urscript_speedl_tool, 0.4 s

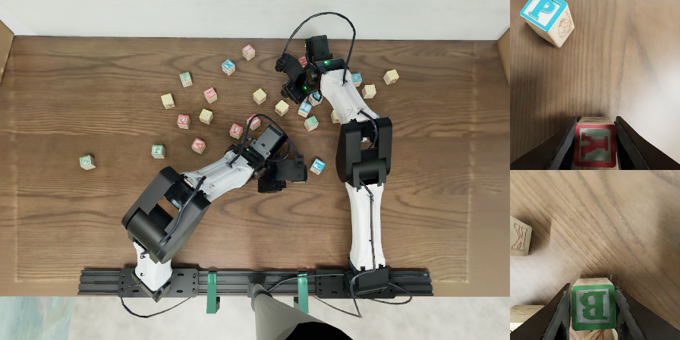R 113 888 537, -40 87 31, 65 2 76, 33. L 92 884 245, 51 86 0, 0 1 -100, 33. Camera 909, 1 95 30, 100 -1 0

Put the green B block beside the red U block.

speedl(in_tool([0.039, -0.001, -0.063, -0.05, 0.08, -0.03]), a=5) # right
rq_move(210) # right
speedl(in_tool([0.034, -0.002, -0.052, 0.07, 0.08, 0.04]), a=5) # left
rq_move(145) # left
